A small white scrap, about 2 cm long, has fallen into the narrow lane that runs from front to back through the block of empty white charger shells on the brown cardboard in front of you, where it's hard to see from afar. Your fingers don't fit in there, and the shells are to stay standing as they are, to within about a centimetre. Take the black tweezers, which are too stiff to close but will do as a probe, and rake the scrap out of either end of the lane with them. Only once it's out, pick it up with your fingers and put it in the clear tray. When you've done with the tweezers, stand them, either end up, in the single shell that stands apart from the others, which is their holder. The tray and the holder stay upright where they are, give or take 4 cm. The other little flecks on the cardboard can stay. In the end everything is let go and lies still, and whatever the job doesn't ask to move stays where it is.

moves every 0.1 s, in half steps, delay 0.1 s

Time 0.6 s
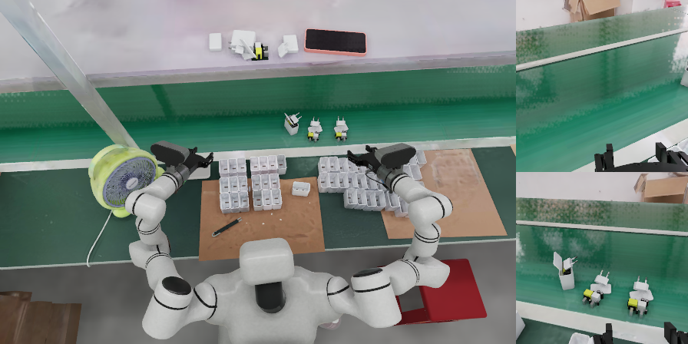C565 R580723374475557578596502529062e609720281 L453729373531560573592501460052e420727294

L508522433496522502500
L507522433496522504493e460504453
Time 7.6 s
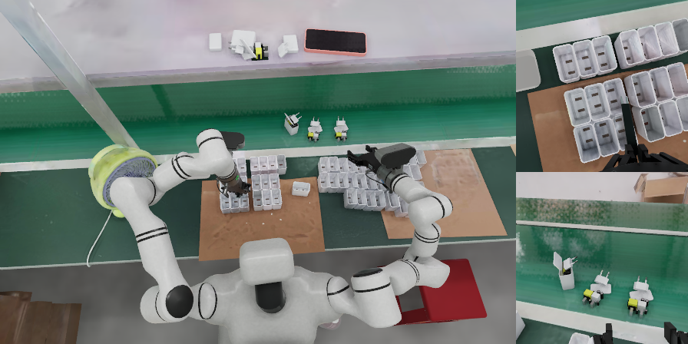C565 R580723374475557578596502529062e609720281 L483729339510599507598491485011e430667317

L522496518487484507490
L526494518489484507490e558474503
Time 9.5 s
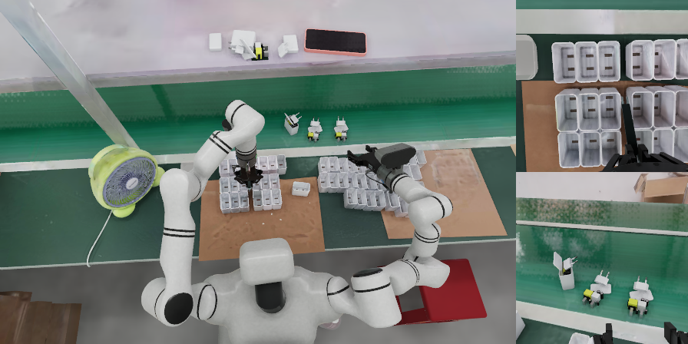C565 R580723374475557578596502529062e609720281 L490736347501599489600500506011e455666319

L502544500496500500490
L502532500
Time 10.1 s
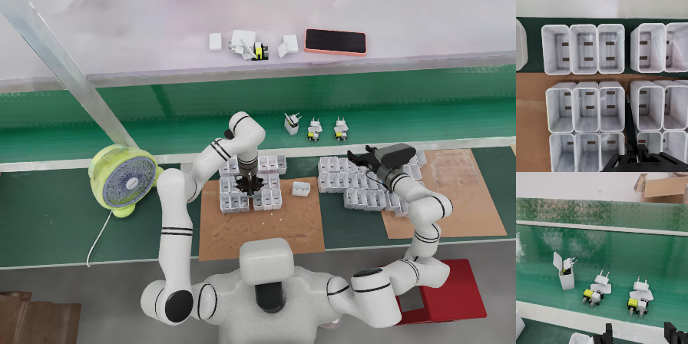C565 R580723374475557578596502529062e609720281 L491743341500599488600501507011e450670320

L502502456
L502502456
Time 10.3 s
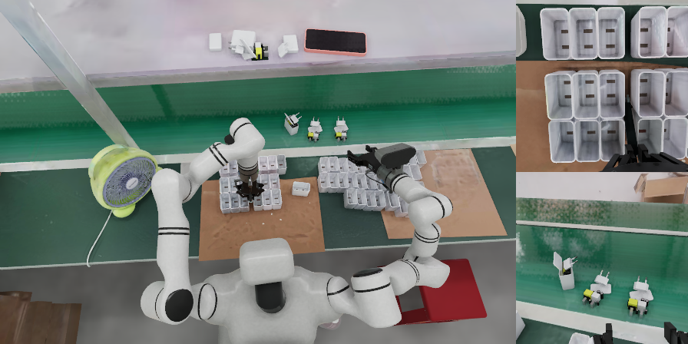C565 R580723374475557578596502529062e609720281 L491743337500599488600501507011e448671321

L502500456
L504500455e480492498
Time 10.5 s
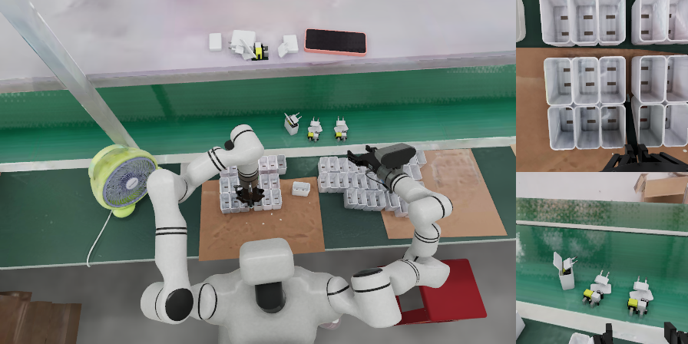C565 R580723374475557578596502529062e609720281 L491743333500599488600501507011e445671321

L505502457e484492497
L505500457
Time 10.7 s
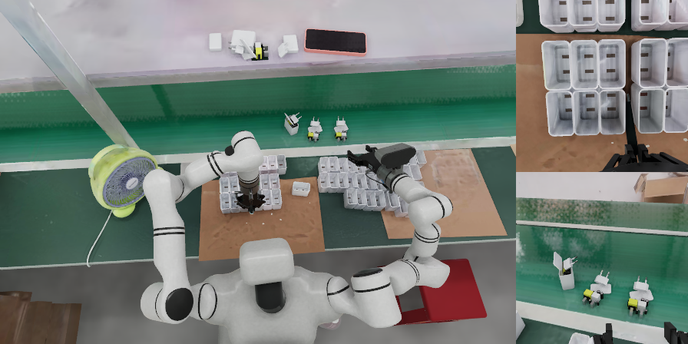C565 R580723374475557578596502529062e609720281 L491743327500599488600501507011e443671320

L504500455
L504502455
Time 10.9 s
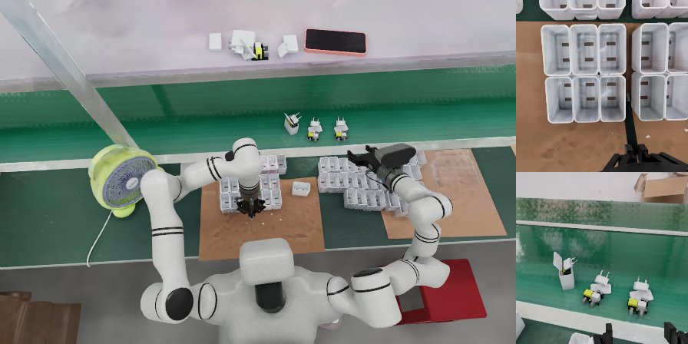C565 R580723374475557578596502529062e609720281 L492743322500599488600501507011e442670320

L505502457
L504502455
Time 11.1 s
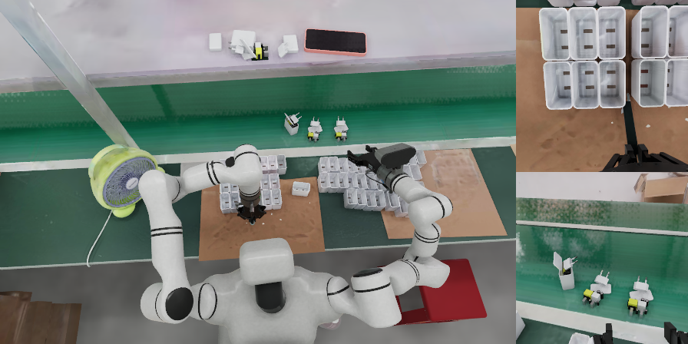C565 R580723374475557578596502529062e609720281 L492743318500599488600501507011e441670320

L504500453
L504500453
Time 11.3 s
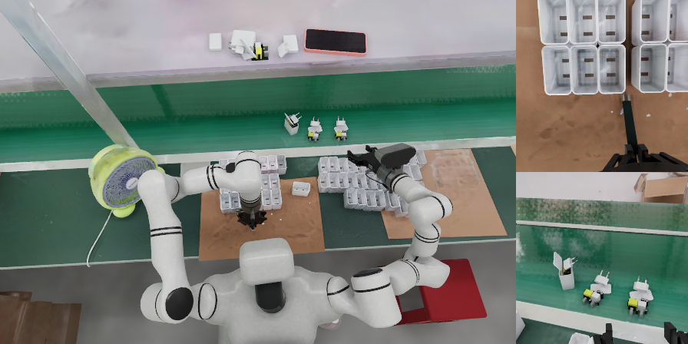C565 R580723374475557578596502529062e609720281 L492743313500599488600501507011e441670320

L504482474
L503462492
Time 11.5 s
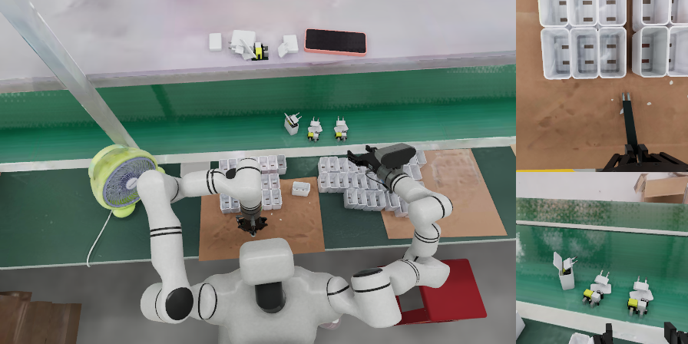C565 R580723374475557578596502529062e609720281 L493743310500599487600501507011e441669320

L514448505
L525444506
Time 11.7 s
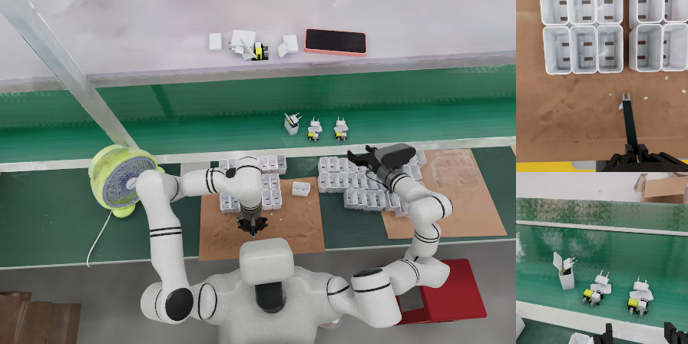C565 R580723374475557578596502529062e609720281 L493739310500599487600501506011e442667319

L537440505
L541438507
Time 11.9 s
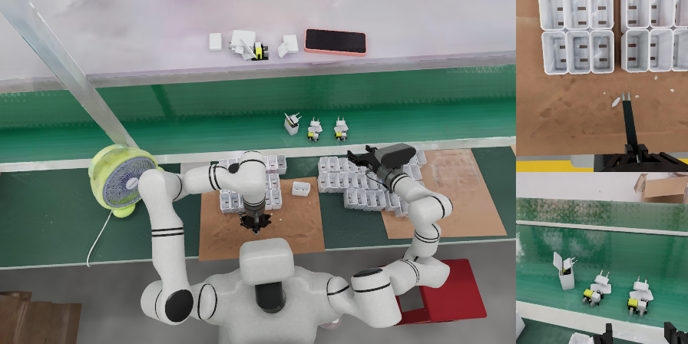C565 R580723374475557578596502529062e609720281 L497731311500599488600501507011e447662318

L526464502
L510490499
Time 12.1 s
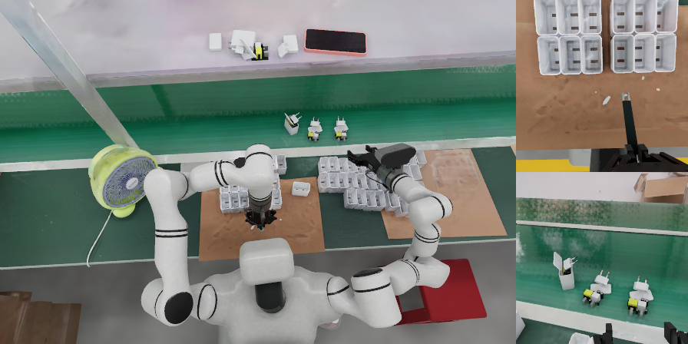C565 R580723374475557578596502529062e609720281 L500727312501599488600500506011e450660318

hold
hold
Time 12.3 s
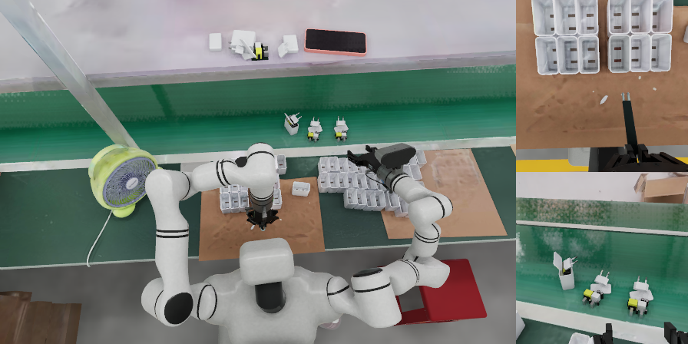C565 R580723374475557578596502529062e609720281 L500727311501599488600500506011e450660317

hold
L509498507496492494490
L515496517491484491490
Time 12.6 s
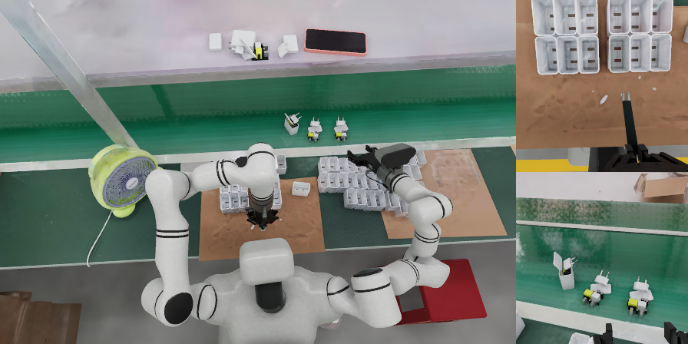C565 R580723374475557578596502529062e609720281 L500727312501599487600500507011e450660318

L522494528487476485490
L529494534486474481490
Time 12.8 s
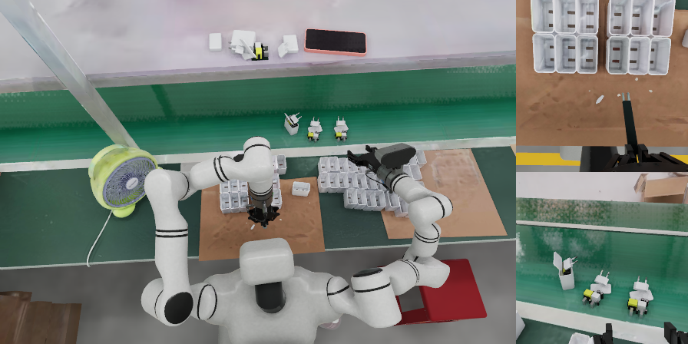C565 R580723374475557578596502529062e609720281 L503726314508598483599495516011e448661318

L529494536486472479490
L529492538486470479490
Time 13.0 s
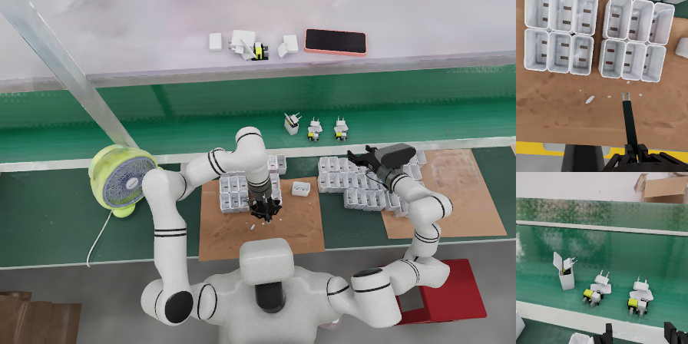C565 R580723374475557578596502529062e609720281 L505725317514597480597491523011e447663319

L529492538486470481490
L529492538486470481490
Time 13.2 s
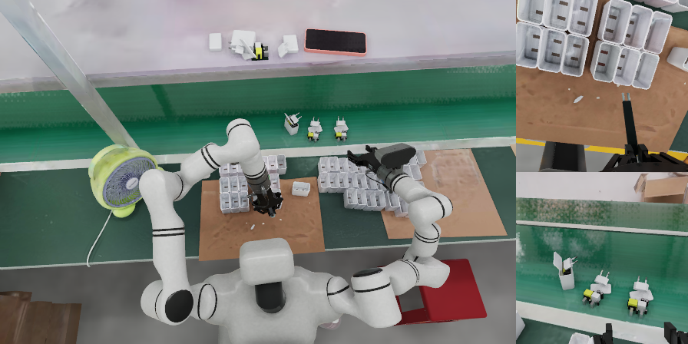C565 R580723374475557578596502529062e609720281 L508725321523595477593485534011e445665319

L531492536484472479490
L529494536484472479490
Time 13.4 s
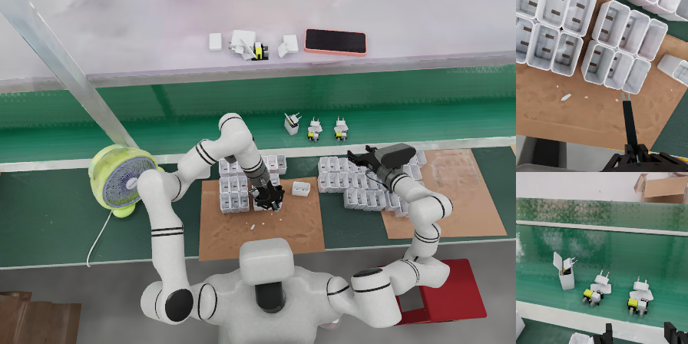C565 R580723374475557578596502529062e609720281 L512723326535590475586480547011e442667320

L529494536484470481490
L529494536486470481490
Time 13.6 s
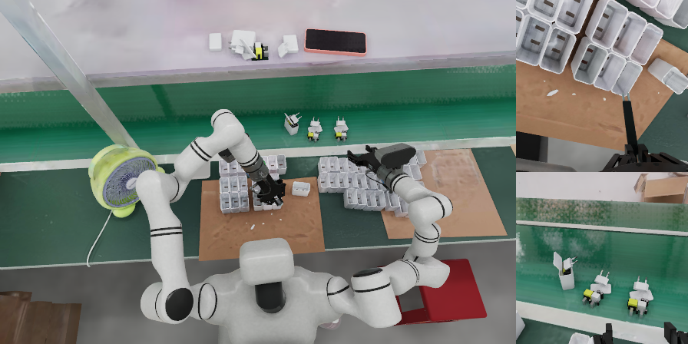C565 R580723374475557578596502529062e609720281 L515723329543587475579477557011e441670320

L531492538486472479490
L529492538484472479490
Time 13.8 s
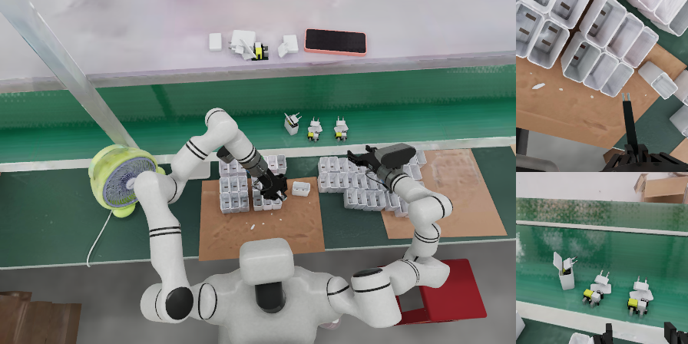C565 R580723374475557578596502529062e609720281 L518722333552582475571474565011e439672320

L529494538484472481490
L527494534486472481490
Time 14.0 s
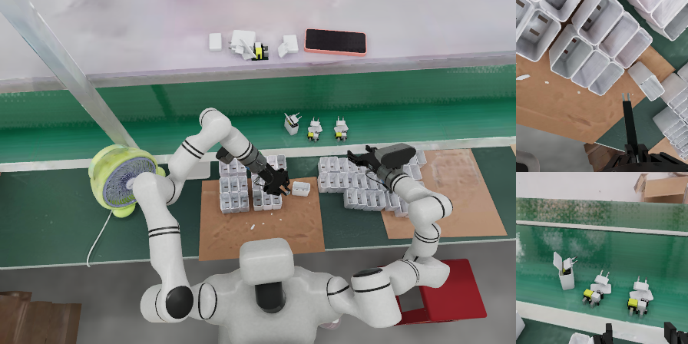C565 R580723374475557578596502529062e609720281 L521721336558578476565474571011e438674320

L518496521491482489490
L513498517493486491490
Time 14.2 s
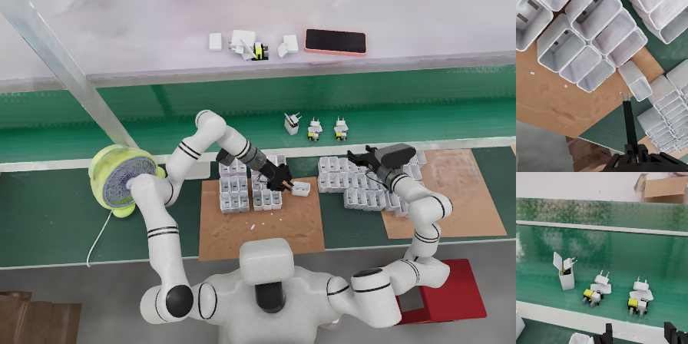C565 R580723374475557578596502529062e609720281 L523721340565573479556474579011e436677320

L518496521493484489490
L514500521493486489490
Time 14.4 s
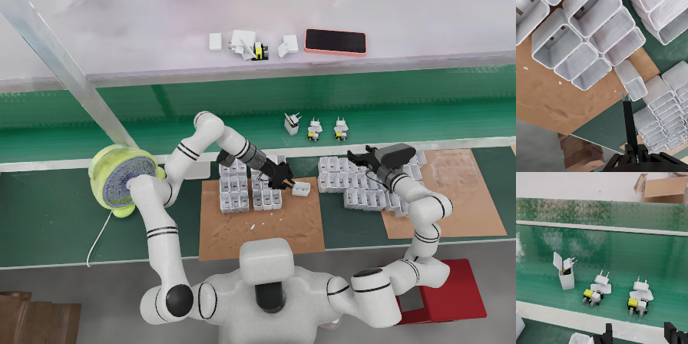C565 R580723374475557578596502529062e609720281 L525720342569570481550473582011e435679320

L511500513493490491490
L511502511493490493490
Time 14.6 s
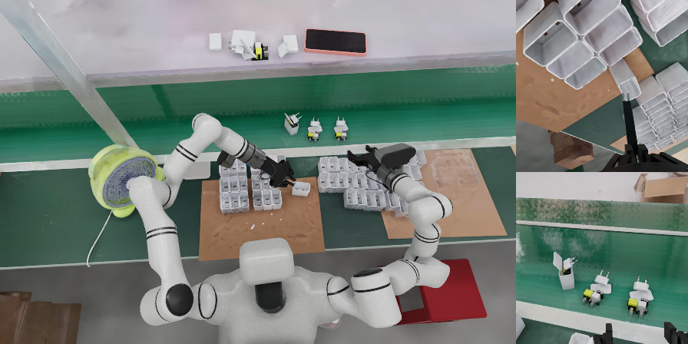C565 R580723374475557578596502529062e609720281 L526721343572567482546474585011e434680320

L511502511495490492490
L509504509495490492490
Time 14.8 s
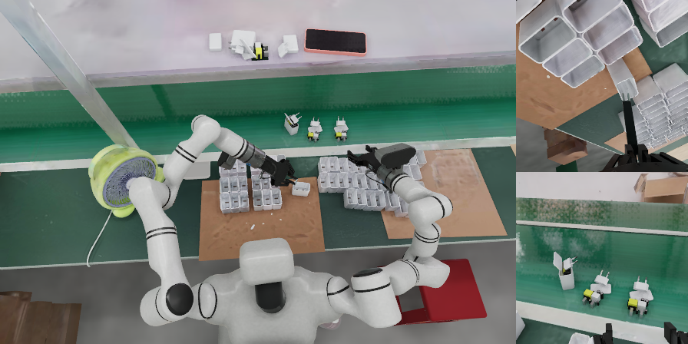C565 R580723374475557578596502529062e609720281 L527721345574565483542474587011e433682320

L507506509496490494490
L507506509496492494490
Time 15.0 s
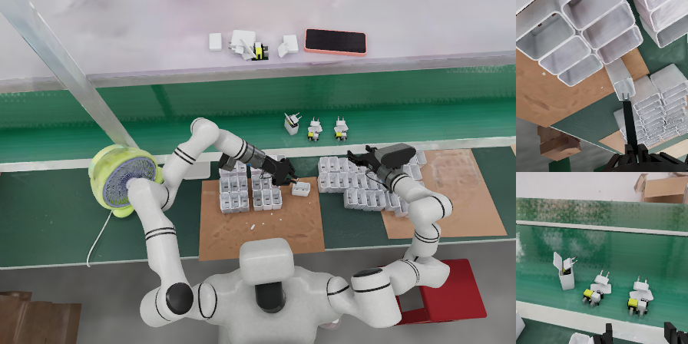C565 R580723374475557578596502529062e609720281 L528721346576564485539475589011e431684319

L504502506498496496490
hold
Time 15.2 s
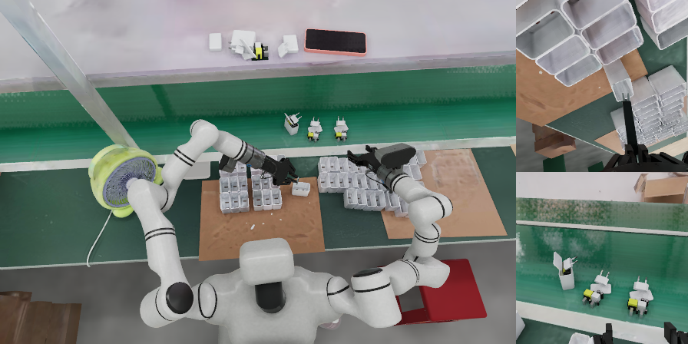C565 R580723374475557578596502529062e609720281 L528722346577563486537475589011e431685319

hold
hold
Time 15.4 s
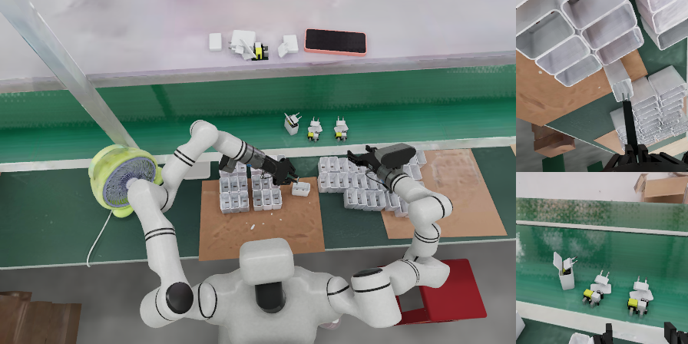C565 R580723374475557578596502529062e609720281 L528722346577562486537475589011e431685319

L502516502
L500534500500498502490
L498546502
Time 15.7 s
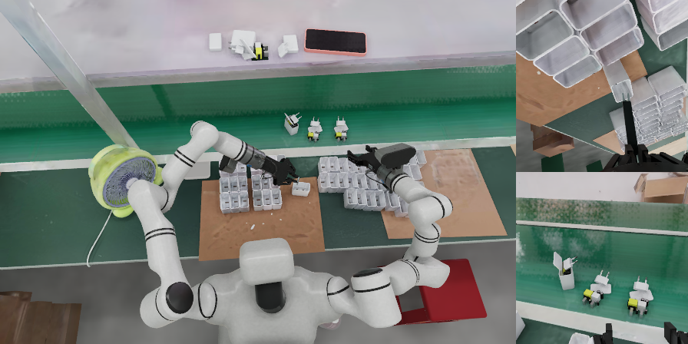C565 R580723374475557578596502529062e609720281 L529725346577563486537475590011e431687319

L500540502
L500528502
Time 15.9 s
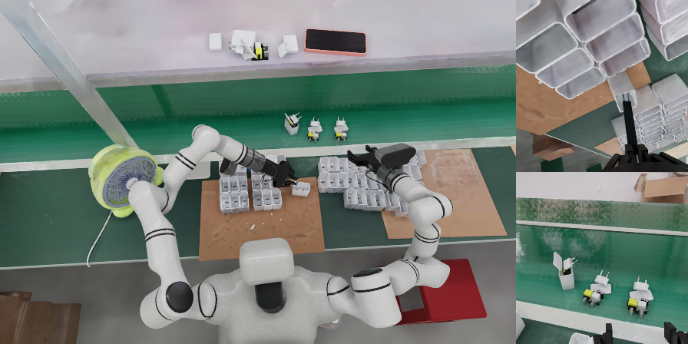C565 R580723374475557578596502529062e609720281 L529729347576563486536475590011e430689319

L500524502
L500522504
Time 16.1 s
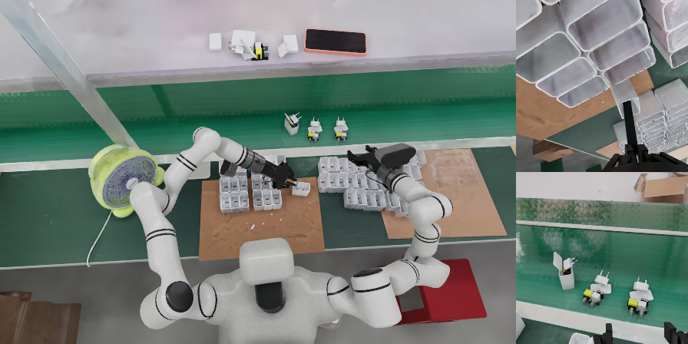C565 R580723374475557578596502529062e609720281 L529731347577563486537475590011e430690319

L498522504
L498514502
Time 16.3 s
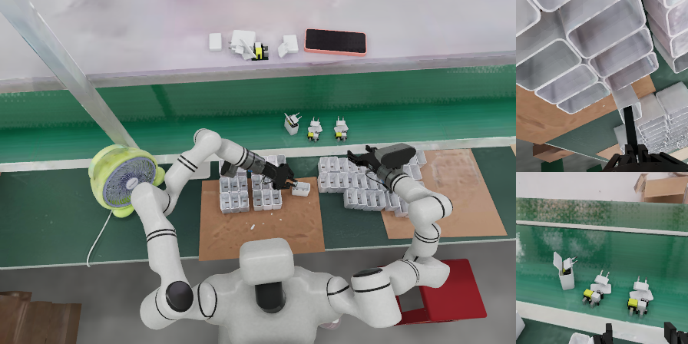C565 R580723374475557578596502529062e609720281 L529733347576563486537475590011e431691319

L498514502
L498516502
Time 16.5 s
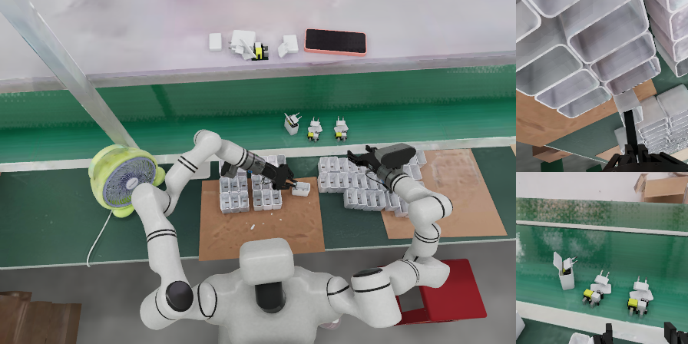C565 R580723374475557578596502529062e609720281 L528734347576563486537475590011e431692318

L498516502
L498516504
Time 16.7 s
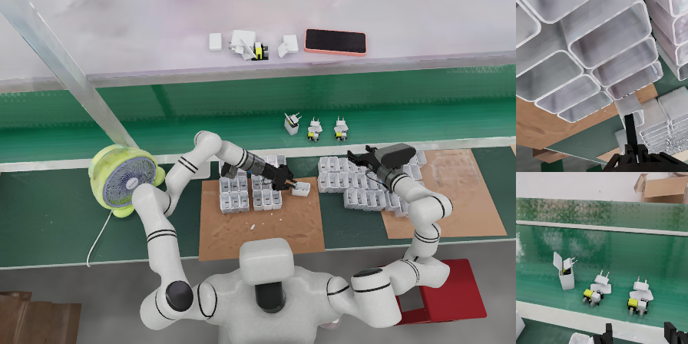C565 R580723374475557578596502529062e609720281 L528736347576563486537475590011e431693318

L500510502500500500524
L500504502498500500524
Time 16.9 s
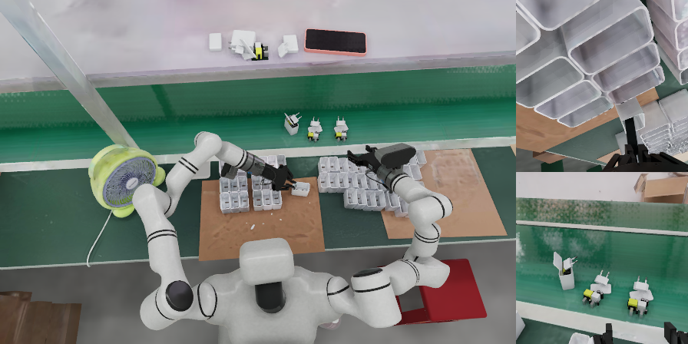C565 R580723374475557578596502529062e609720281 L528737348576563486537475590015e431693318

L500502502500500500519
hold
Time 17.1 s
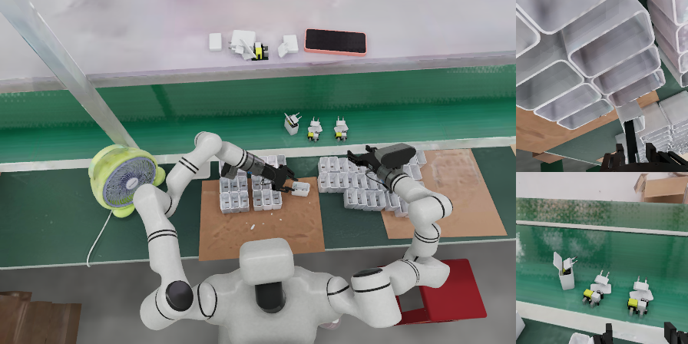C565 R580723374475557578596502529062e609720281 L528737348576563486536476590033e431693318

hold
hold
